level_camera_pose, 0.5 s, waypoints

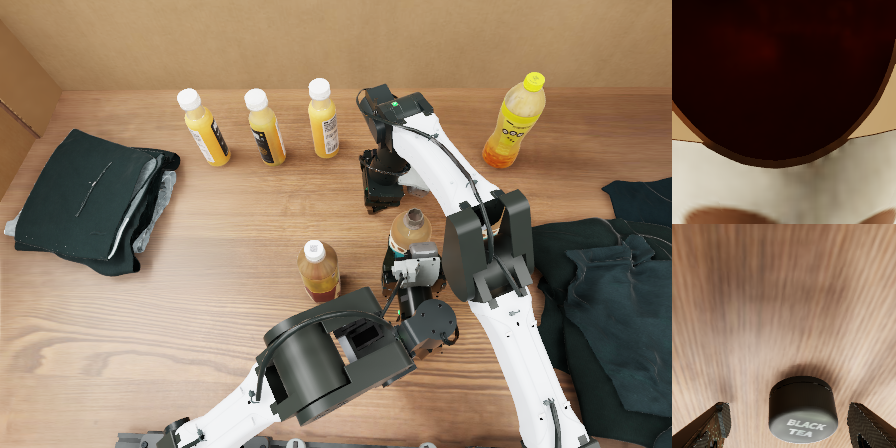R 30 735 424, -24 97 -2, 7 -1 -100, 60. L 85 681 303, -6 3 100, 100 1 6, 55. Camera 752, -5 89 45, 100 6 0
R507684356476597498507499400060 L521670326494503600600501506055

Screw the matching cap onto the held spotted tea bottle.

R508684355477597497507498400037 L521671326495504600600502505044
